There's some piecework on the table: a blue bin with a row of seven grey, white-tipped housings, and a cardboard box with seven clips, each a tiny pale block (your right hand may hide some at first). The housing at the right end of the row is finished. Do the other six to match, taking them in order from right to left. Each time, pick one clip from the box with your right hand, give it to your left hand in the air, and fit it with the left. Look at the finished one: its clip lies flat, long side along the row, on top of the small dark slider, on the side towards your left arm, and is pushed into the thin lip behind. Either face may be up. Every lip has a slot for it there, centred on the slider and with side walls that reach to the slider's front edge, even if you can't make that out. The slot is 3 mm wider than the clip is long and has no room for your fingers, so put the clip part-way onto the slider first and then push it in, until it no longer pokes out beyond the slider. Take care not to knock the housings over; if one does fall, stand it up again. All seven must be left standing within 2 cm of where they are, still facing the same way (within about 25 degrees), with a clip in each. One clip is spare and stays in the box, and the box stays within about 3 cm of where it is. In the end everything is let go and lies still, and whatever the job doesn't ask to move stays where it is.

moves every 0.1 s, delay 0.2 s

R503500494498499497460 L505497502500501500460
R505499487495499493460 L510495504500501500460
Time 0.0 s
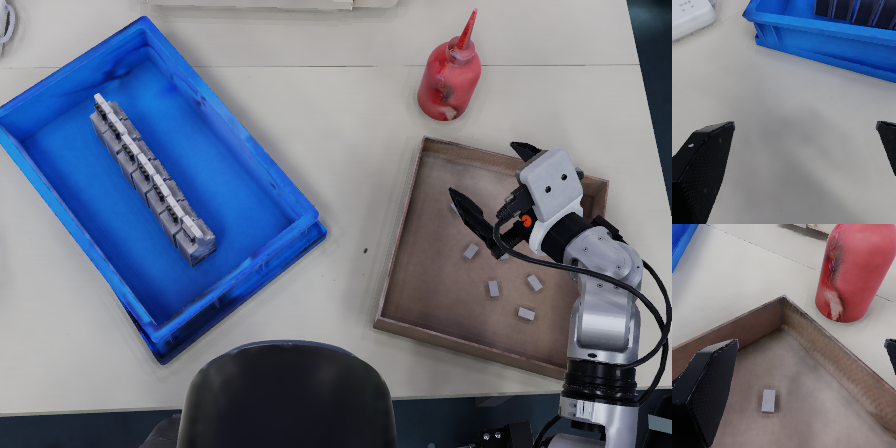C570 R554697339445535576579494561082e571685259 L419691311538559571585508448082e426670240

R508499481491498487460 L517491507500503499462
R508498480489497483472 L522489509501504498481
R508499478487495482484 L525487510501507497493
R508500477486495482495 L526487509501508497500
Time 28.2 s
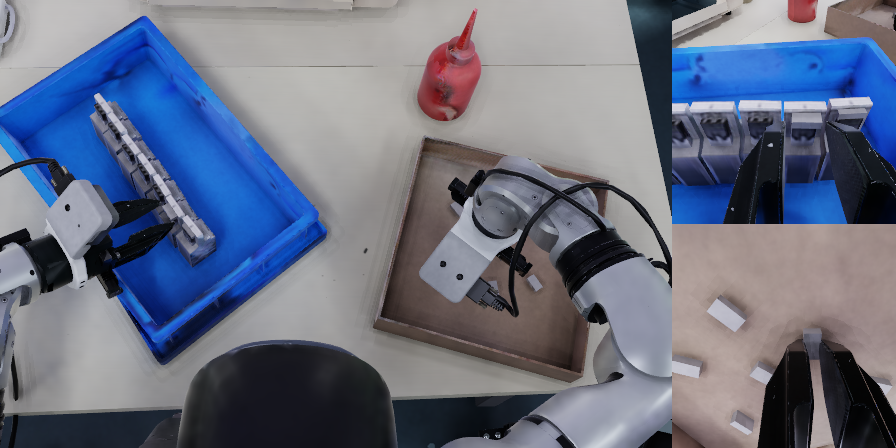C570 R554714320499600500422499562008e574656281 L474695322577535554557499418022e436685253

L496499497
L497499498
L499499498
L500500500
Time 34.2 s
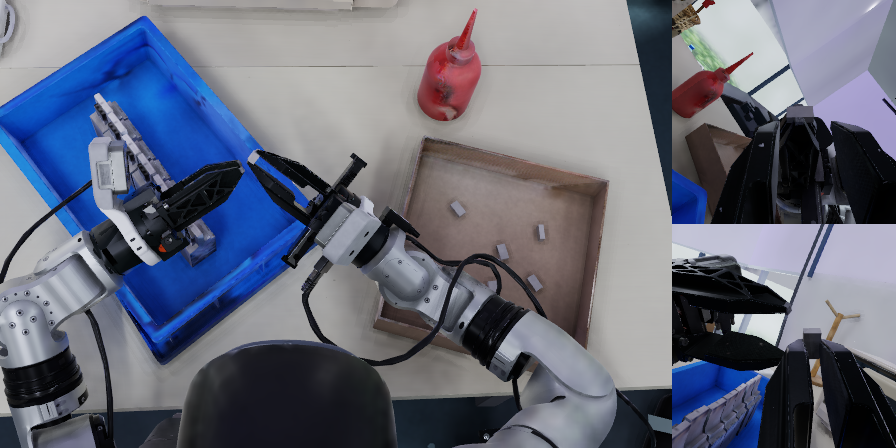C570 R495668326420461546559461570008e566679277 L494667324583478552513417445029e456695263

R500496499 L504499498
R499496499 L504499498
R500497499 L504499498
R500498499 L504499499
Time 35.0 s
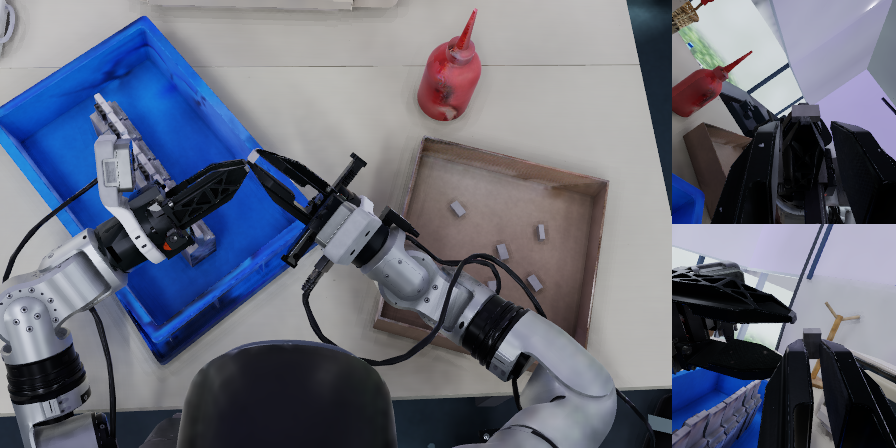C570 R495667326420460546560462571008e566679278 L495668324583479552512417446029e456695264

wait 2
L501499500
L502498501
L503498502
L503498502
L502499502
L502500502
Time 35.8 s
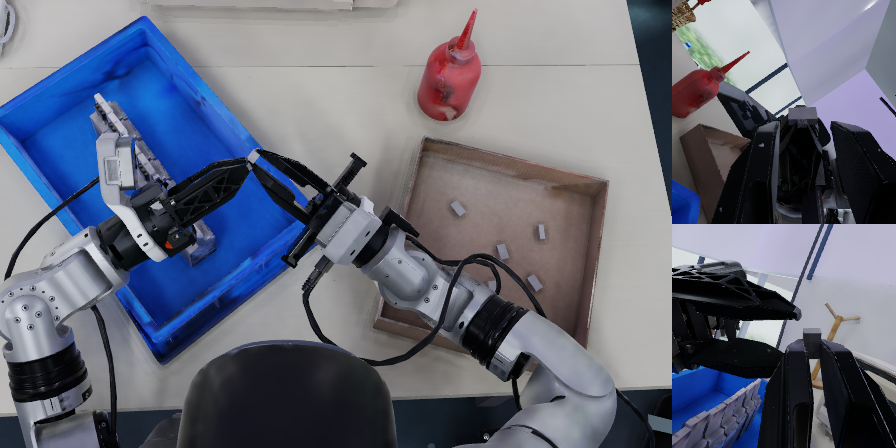C570 R495667326421460545560462571008e566679277 L495667324583478551512417445029e456695264

L502500501
hold
hold
hold
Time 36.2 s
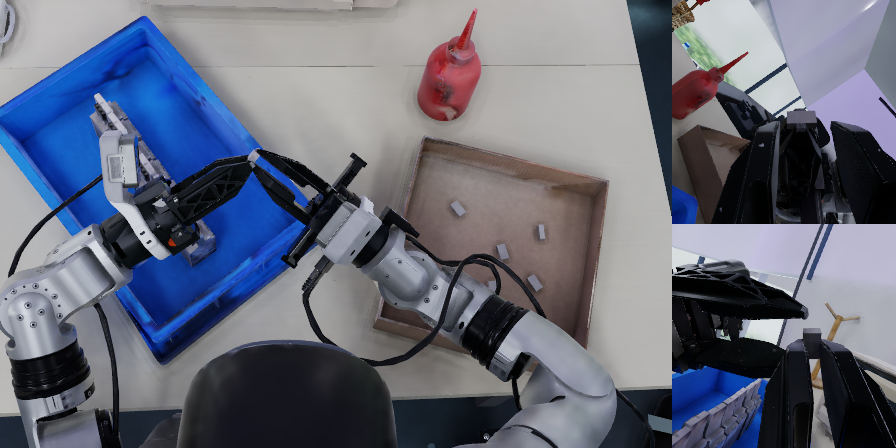C570 R495667326421460546560462571008e566679277 L496666325583478551511417446029e457695265

L500500501500500501483
L500500501500500500483
L500500500500500500490
hold
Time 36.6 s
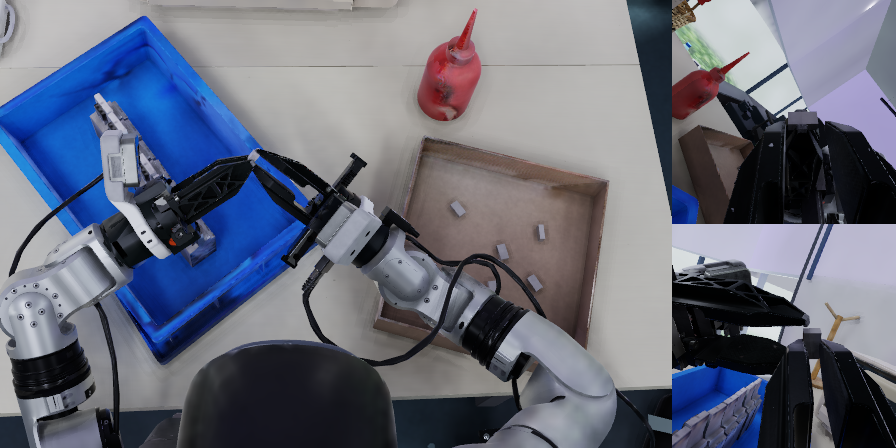C570 R495667326421460545560462571008e566679277 L496666325583478551512417446019e457695265

hold
hold
L500500500500500500507
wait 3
L500500500500500500514
L500500500500500500508
hold
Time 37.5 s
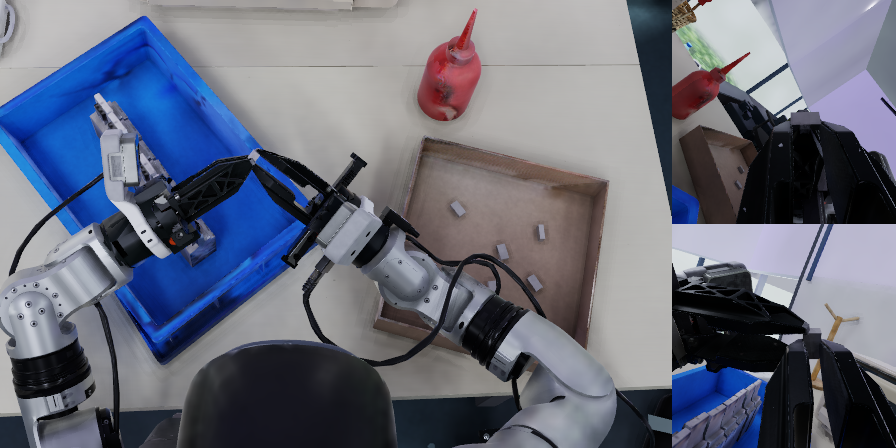C570 R495667326421460546560462571008e566679277 L496666325583478551512417446018e457695265

hold
hold
hold
hold
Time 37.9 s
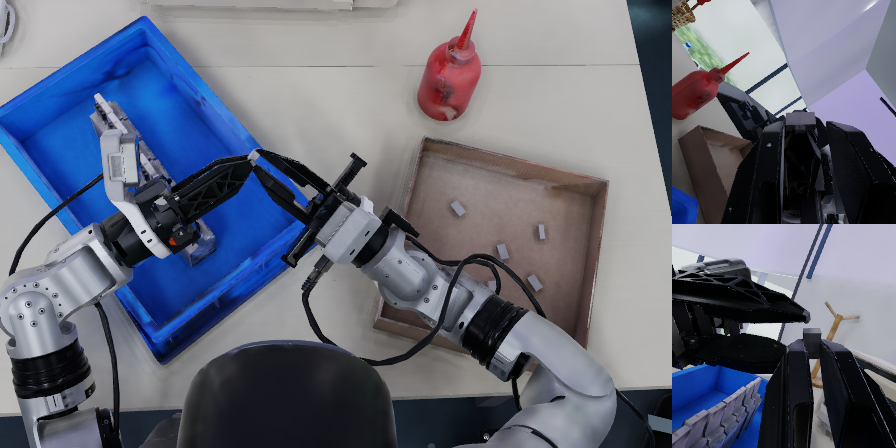C570 R495667326421460546560462571008e566679277 L496666325583478551512417446024e457695265

L499501499
L498501498
L498501497
L498500497
L499500499
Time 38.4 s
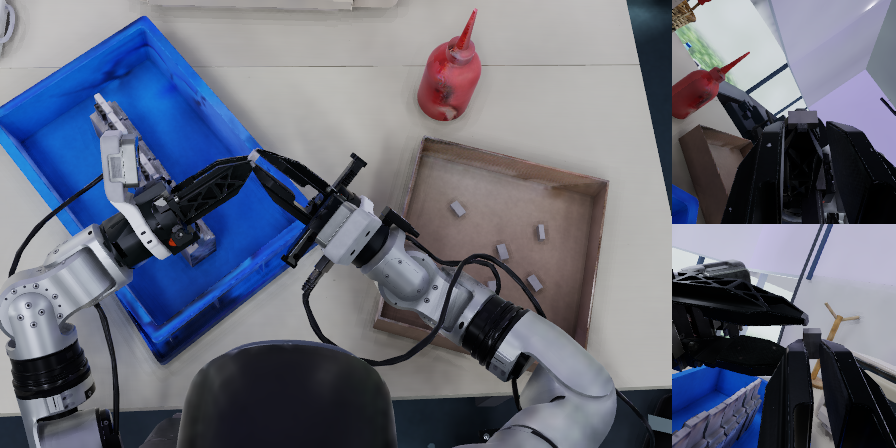C570 R495667326421460546560462571008e566679277 L496667325583478551512417446024e457695265

L500500501
hold
L501500502
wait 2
L500500501500500500488
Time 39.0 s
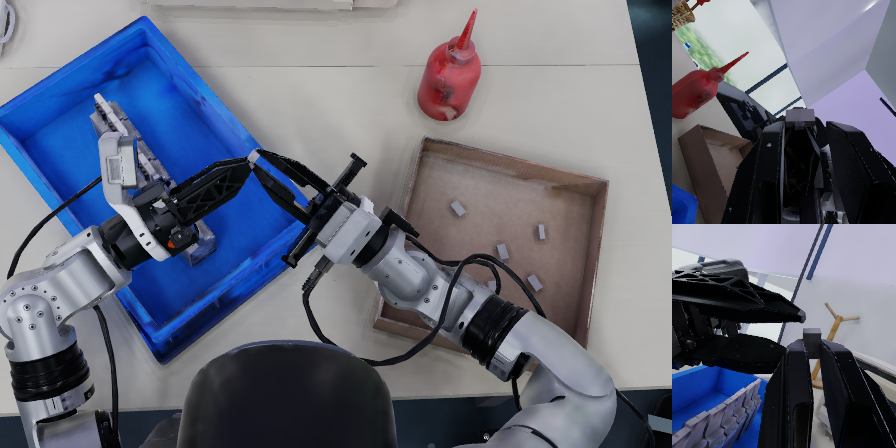C570 R495667326421460546560462571008e566679277 L496666324583478551512417445024e457695264

L500500501500500500488
L500500500500500500493
hold
hold
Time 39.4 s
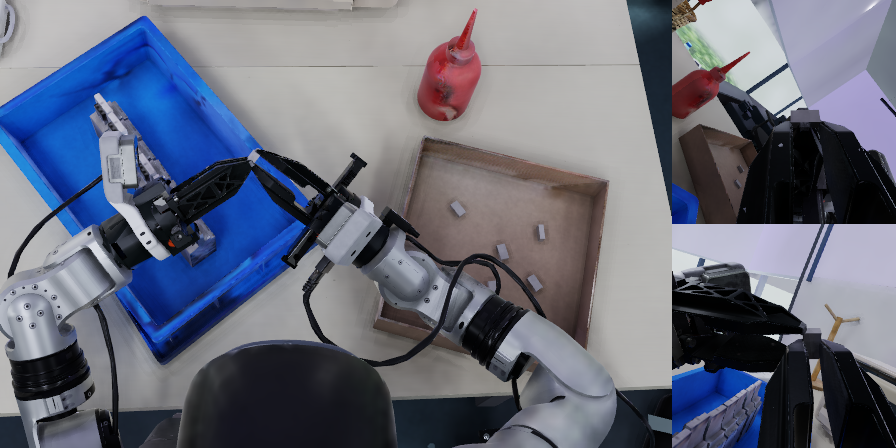C570 R496666326421459545560462571008e566679277 L496667325583478551512417446015e457695265

hold
L500499500500500500507
hold
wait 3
R500500500500500500514 L500499500501500500490
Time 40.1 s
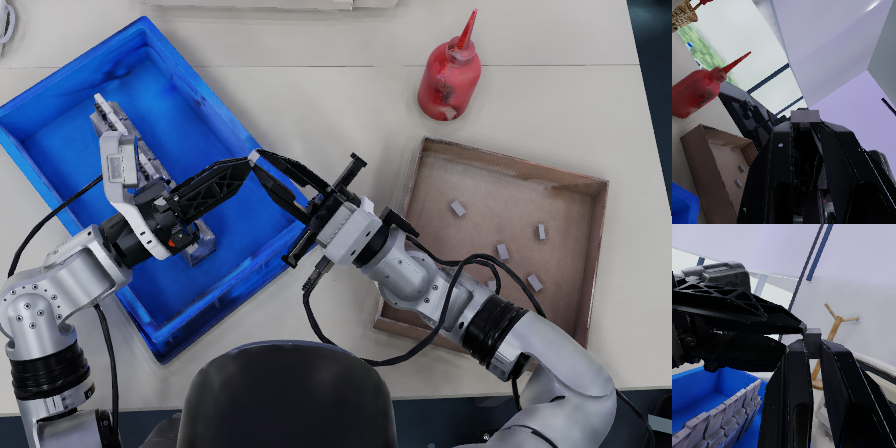C570 R496666326421460545560462571008e566679277 L496667325583479552512417446015e457695265

R500500500500500500514
R500500500500500500510
hold
hold
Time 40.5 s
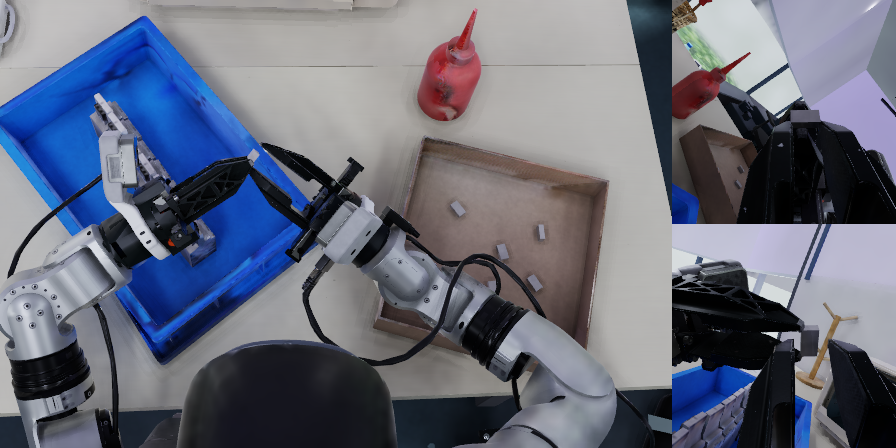C570 R496666326421459546560462570019e566679277 L496666325583478552512417446015e457695265

hold
hold
hold
R505502497
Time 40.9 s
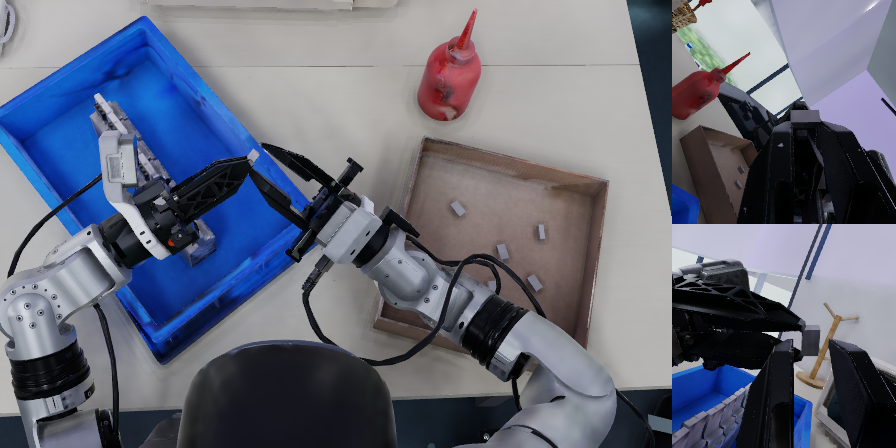C570 R496667326421460546560462570019e566679277 L496666325583478552512417446015e457695265

R509504495
R514506492501501497500 L495501499
R515506491502502494500 L490503499500500502490
R516504489504503488500 L483506499501500505490
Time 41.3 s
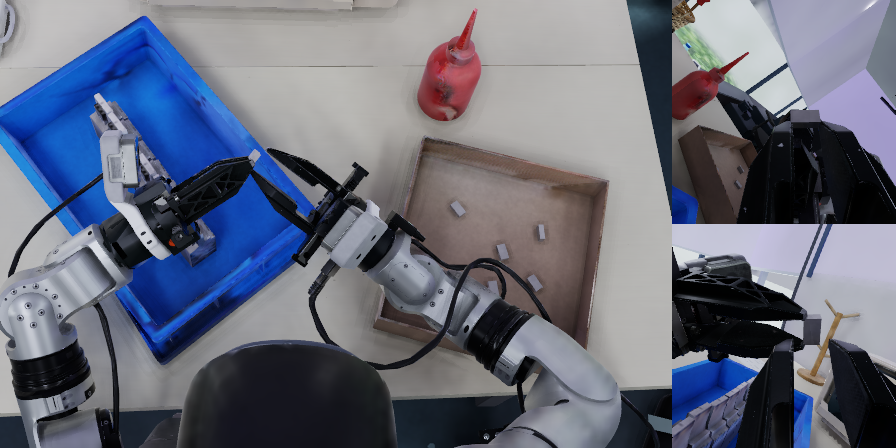C570 R498668325420461546560462571019e568678276 L496666324583478551512417445015e456695265

R516504490505503484500 L481509498502500506490
R517505492505503481500 L479511499503499509490
R517505493505503480500 L478512500504498511490
R517505494505503479500 L478511500505498513490
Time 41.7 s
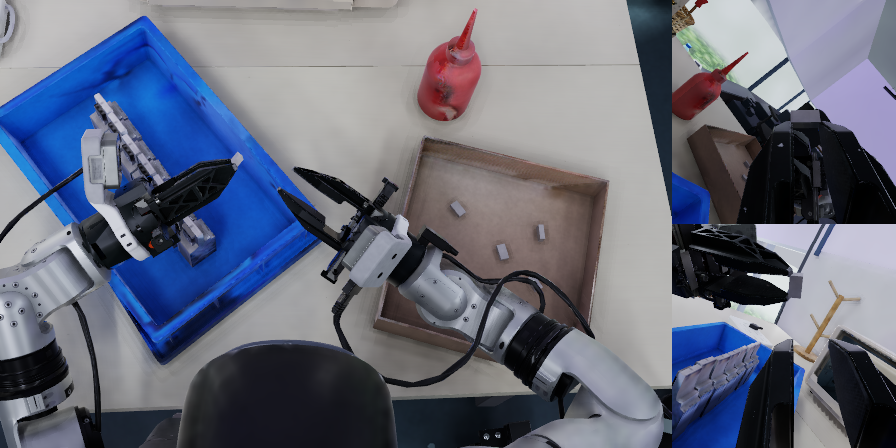C570 R504672322416474548554449567019e574673272 L491666323585480548515421441015e452693265

R518505494506502479500 L477511500506498514490
R517505494506500479500 L477510500507498515490
R518505495506500479500 L476510501508498516490
R518505496506499479500 L477510501508499516490
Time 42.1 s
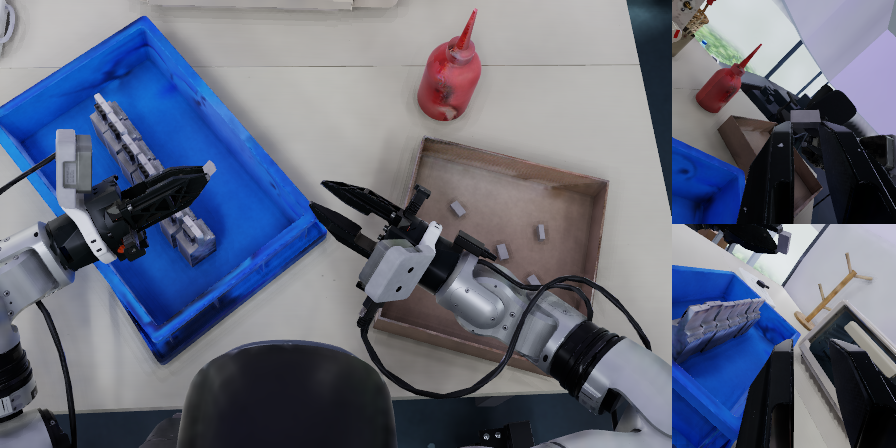C570 R511675320414495550540433562019e580663267 L485668322588489547526430434015e444690263

R518506496506498479500 L477510501508498515490
R519506496506497479500 L476510502508497515490
R519506496506497478500 L476510501508497515490
R519505496506495479500 L475509502508497516490
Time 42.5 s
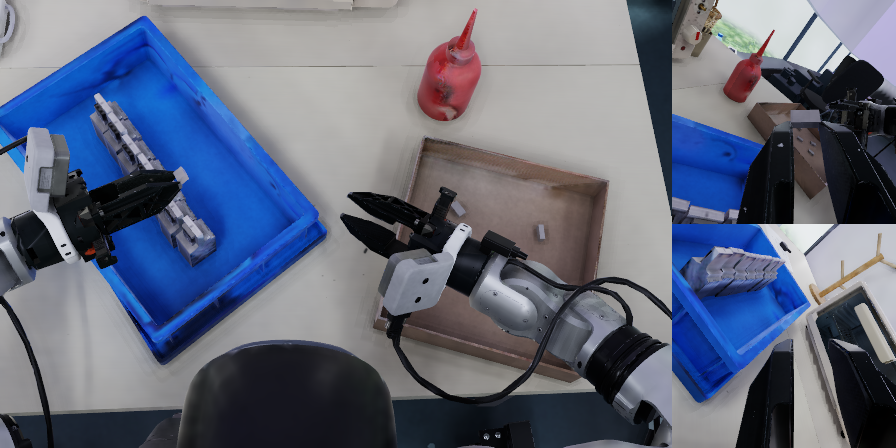C570 R518678319414516549519421558019e583654264 L479671321590500544537443426015e437685261

R519505496506495479500 L474509501508497516490
R520506497505494479500 L474508502509497516490
R521507498505494478500 L474509502509497516490
R522507498505493478500 L474509502510497516490
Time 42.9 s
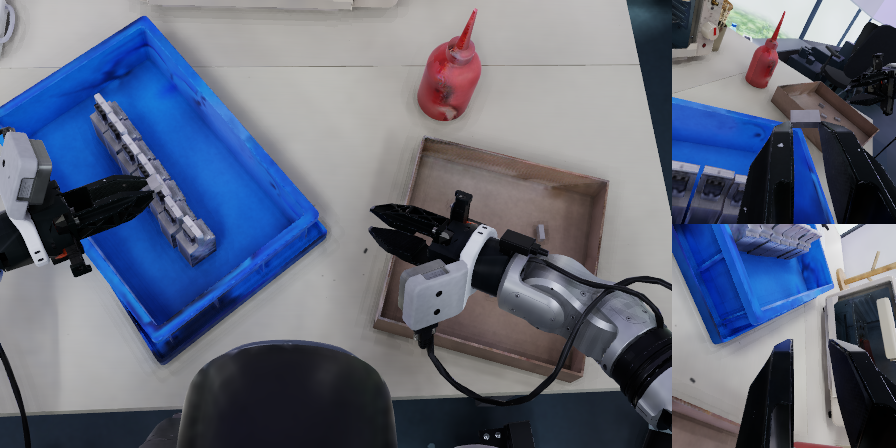C570 R524681316418536545493416554019e583648261 L473673320589511544545459421015e433681259

R523507498504493478500 L474510502510497516490
R523507498504492479500 L474511502510497516490
R523507498503491479500 L475512503509497516490
R523507498503491479500 L477515503508497515490
